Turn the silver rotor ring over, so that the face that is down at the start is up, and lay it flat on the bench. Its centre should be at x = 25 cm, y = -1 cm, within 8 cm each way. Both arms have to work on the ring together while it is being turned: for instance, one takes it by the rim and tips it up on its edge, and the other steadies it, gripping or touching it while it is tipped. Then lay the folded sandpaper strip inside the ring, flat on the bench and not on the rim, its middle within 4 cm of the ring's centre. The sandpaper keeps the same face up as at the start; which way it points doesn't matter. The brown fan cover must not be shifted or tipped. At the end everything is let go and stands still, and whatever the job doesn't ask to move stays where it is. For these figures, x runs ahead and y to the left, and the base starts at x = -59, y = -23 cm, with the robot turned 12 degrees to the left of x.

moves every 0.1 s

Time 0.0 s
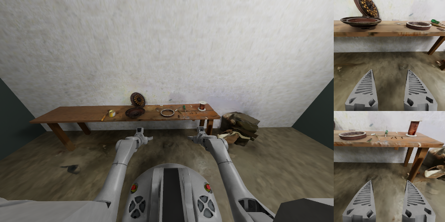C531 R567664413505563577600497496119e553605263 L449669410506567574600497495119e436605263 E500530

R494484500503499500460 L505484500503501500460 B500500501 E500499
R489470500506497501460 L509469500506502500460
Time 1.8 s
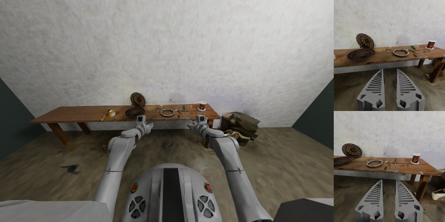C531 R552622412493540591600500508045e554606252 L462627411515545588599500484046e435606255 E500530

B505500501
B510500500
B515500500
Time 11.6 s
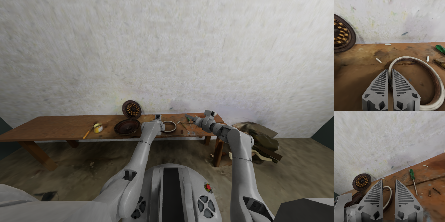C530 R544606418460526588579558519045e550600268 L481646426504564576600498497013e452595283 E500530

R488490506500497520500 L502477502501500487490
R484489506500497524500 L503476504502500479490
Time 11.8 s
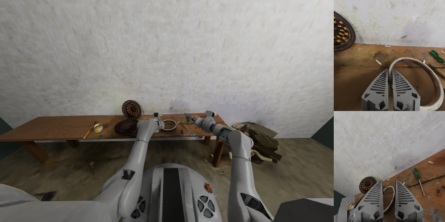C530 R542605419455519587569570520045e549599270 L482642427511563577599486497013e451595283 E500530

R483488506500496525500 L502479503501500477490e487504493
R481487507500496525500e501496512 L505482501501500477490e487503494
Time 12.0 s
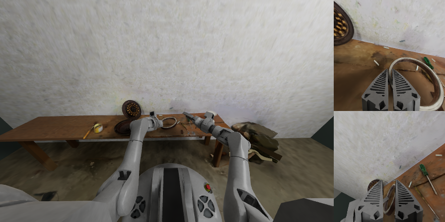C530 R538603420450510586554581522045e547598273 L483638427522560577595469497013e449596281 E500530

R482487507500496525500e503497510 L501483502501500478490
R487492506500497523500 L502483502501500477490
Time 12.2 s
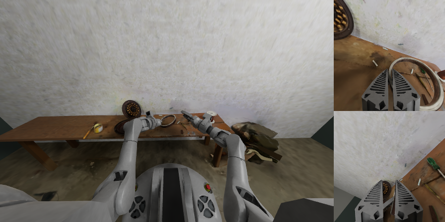C530 R534601421446502584538590523045e548597275 L483635428531556577589454498013e447596280 E500530

R486489506500497523500 L507484502501500477490
R483487505500496524500 L511486502501500476490
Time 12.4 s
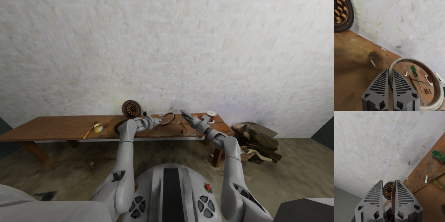C530 R530600422444493583522595523045e547596277 L485633428540549577580439498013e446597279 E500530

R483487504501496525500 L512487502500501476490e491500498
R483488504501496525500e501495511 L512486503501501477490e489500500
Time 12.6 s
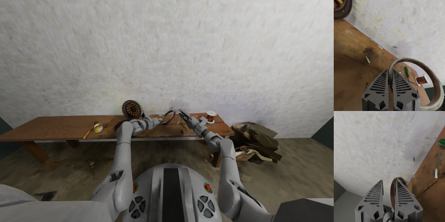C530 R526598422444482581503597524045e546595280 L489630428549542577567426497013e445597279 E500530

R483488504500496525500e502495510 L506488505501499477490
R484491503500496524500 L508490504501499477490
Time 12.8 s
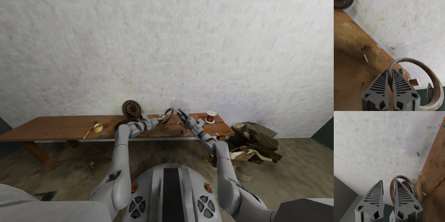C530 R523597423446472580485596524045e546594282 L490629428554533577555416498013e444597278 E500530

R485491502500497521500 L513490503501500479490
R485490502500497518500 L512492503501500481490
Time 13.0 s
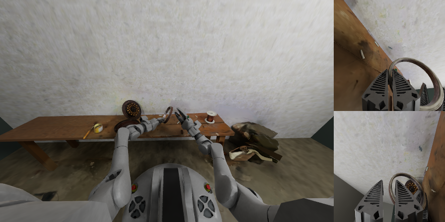C530 R519596423449465578471593522045e546592285 L493628428559525577542409498013e444597279 E500530

R489491502501498511500 L509493503501500485490e492499501
R493492502501500504500 L506494503501499489490e491499501
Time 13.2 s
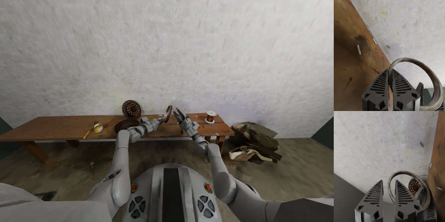C530 R518595423450462578465591522045e545591286 L496627429561519577533406497013e443597279 E500530

R496494501e499502495 L499497502501499495490
R498495500e501503495 L498498501
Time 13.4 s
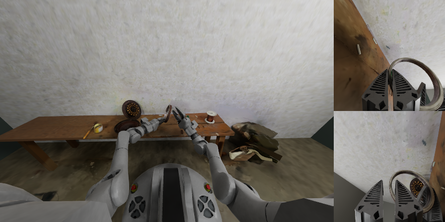C530 R516593423451461578464591523045e545591286 L495627429561518577531405497013e442597279 E500530

R503502500 L500497501
L500496501
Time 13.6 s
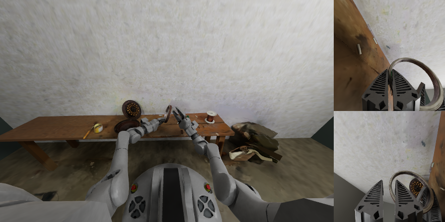C530 R517594423451461578465591523045e545591285 L495627429561518577531405498013e442597279 E500530

L500495501
L499495501
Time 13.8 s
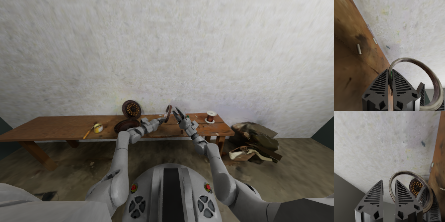C530 R517594423451461578465591523045e545591285 L495627429561517577530405497013e442597279 E500530

L500497501
L500498500
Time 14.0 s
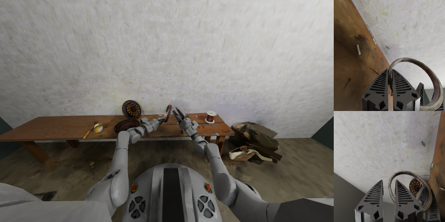C530 R517594423451461578465591523045e545591285 L495626429561517577530405497013e442597279 E500530

hold
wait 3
R491496503499499498500
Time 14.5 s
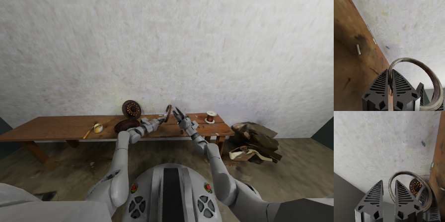C530 R516594423450462578466591523045e545591285 L495626429561517577530405497013e442597279 E500530

R482492506499499497500
R480488507
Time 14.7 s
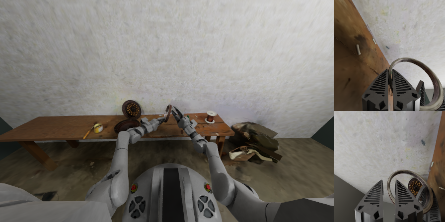C530 R513593425449463578467592522045e543591285 L495626429561517577530405497013e442597279 E500530

R481488508
R487490507
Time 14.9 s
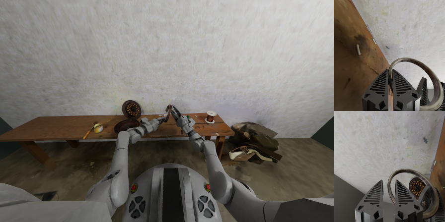C530 R510591426449463578467592522045e542590286 L495626429561517577530405497013e442597279 E500530

R490494504e502502498
R495497502500500499460e505504496 Le494499500
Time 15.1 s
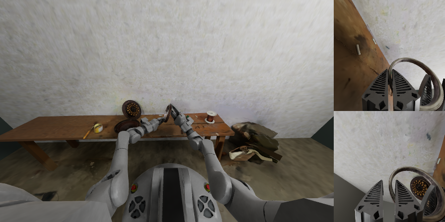C530 R507589427449463577466592522035e542590286 L496626429561516577530405496013e442597279 E500530

R504504501499501499460 Le494499500
R502502500500500500476 L495504501
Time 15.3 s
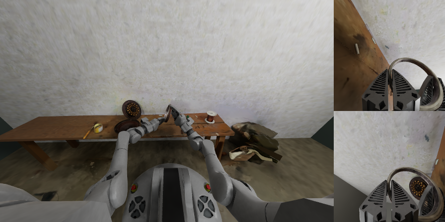C530 R508590427449463578467592522014e542591285 L496626429562516577530405496013e441597279 E500530

R501500500500500500486 L498501501
R501498500500500500486 L498500501
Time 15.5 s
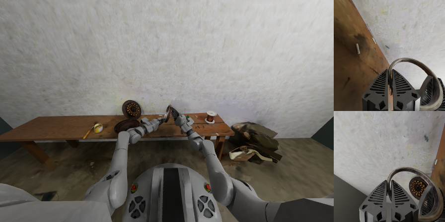C530 R508590427449463578467592522014e543591285 L496626429562517577530405497013e441597279 E500530

R501497500501500500486 L498499501
R498495500501500495490 L501498501500500495490
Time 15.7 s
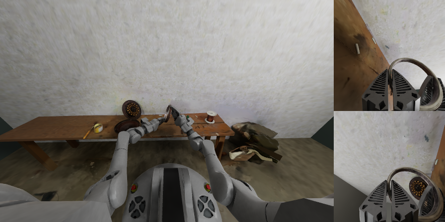C530 R507590427448464578468592522014e542591285 L496626429562516577529404497013e440597279 E500530

R494493500500500490490 L504498501500500491490
R493491499500500488490 L507497501500500488490
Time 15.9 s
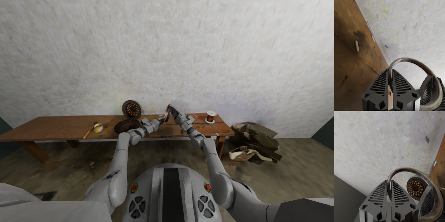C530 R506589427446468578476595522014e542591283 L497626429563511577522402497013e440596279 E500530

R493492499501500489490 L507497501500499488490
R494493499501500490490e506507490 L506497502500499490490
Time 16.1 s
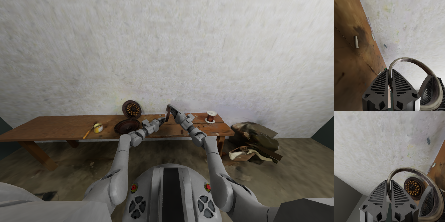C530 R504587427443473578484596522014e542592282 L499625429563506577514401497013e441596280 E500530

R496493499500500492490e508507491 L504497502500500492490
R499496499500500493490 L505498501500500493490
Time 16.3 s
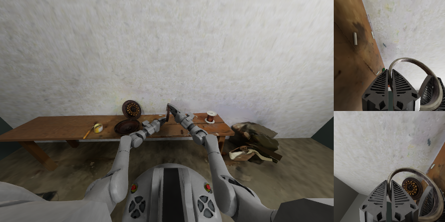C530 R504587427442476578489597522014e543594280 L500624429564502577508400496013e441596281 E500530

R497496499501500494490 L503498501500500494490
R496495499501500494490 L503498501500500494490
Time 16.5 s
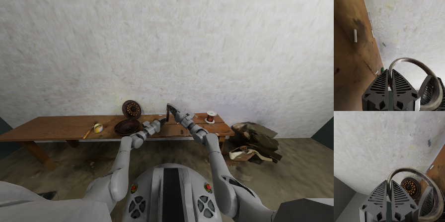C530 R503586427441478578493597522014e543594280 L501624429564500577504400496013e440595282 E500530

R496495499500500494490 L503497501500500493490
R497495499500500495490e508505495 L502498501500499494490
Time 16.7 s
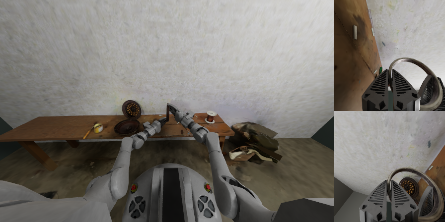C530 R502585427440481578497598522014e544594279 L502623429564497577499400496013e440595282 E500530

R498496499e508504496 L500498502
R502498499 Le495498501
